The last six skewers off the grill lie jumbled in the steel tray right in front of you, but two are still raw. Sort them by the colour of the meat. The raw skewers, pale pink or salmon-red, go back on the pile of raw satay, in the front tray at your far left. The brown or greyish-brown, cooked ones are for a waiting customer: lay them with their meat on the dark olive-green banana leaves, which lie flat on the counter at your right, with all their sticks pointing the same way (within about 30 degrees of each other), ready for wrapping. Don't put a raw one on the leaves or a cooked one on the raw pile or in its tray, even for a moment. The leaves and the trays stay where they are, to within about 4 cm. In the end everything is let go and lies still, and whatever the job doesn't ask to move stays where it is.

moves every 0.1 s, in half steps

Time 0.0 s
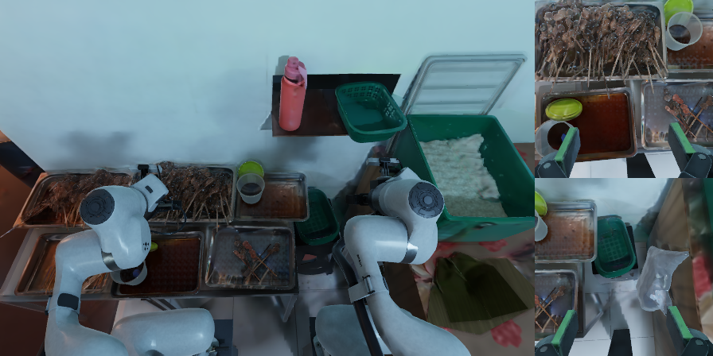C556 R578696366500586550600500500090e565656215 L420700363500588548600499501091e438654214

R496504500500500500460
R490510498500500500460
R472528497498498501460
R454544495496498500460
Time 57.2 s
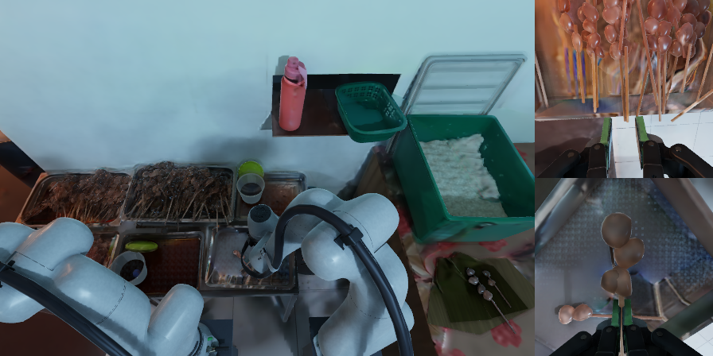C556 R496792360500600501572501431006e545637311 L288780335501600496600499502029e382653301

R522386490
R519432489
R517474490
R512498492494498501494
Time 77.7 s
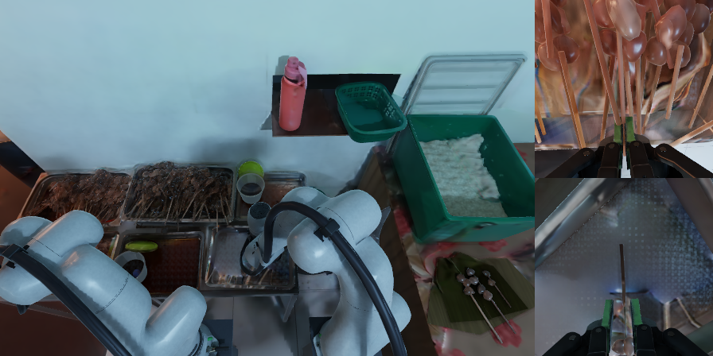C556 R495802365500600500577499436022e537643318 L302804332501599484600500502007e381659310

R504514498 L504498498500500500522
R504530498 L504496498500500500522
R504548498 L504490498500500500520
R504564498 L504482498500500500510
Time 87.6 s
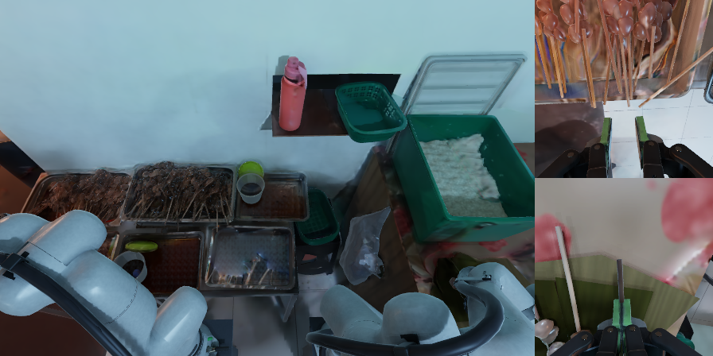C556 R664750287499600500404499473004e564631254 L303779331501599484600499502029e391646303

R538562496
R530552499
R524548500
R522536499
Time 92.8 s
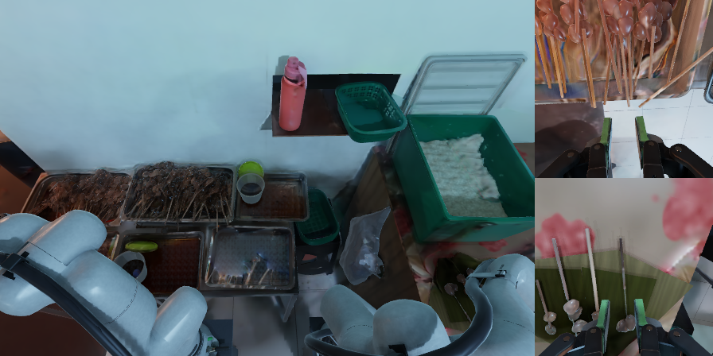C556 R669734286501600498404500473030e559632251 L303779331501599484600499502029e391646303

done
